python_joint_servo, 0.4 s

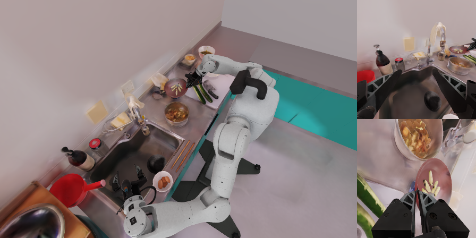R joints -67 -27 68 -116 -23 0 72, 446 -219 167, 45 28 -85, 72 46 53, 4. L joints 109 -47 -148 -86 -23 22 -82, 356 501 264, 82 -49 -29, -51 -86 1, 82. Camera 24 552 993, 31 -48 -82, -84 -54 -1
right.servo_j([-1.175, -0.475, 1.193, -2.031, -0.402, 0.007, 1.254])
right.gripper.move(0.004)
left.servo_j([1.906, -0.827, -2.578, -1.494, -0.409, 0.384, -1.436])
left.gripper.move(0.082)

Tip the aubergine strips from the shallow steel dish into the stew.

right.servo_j([-1.116, -0.460, 1.128, -2.026, -0.375, -0.059, 1.237])
right.gripper.move(0.000)
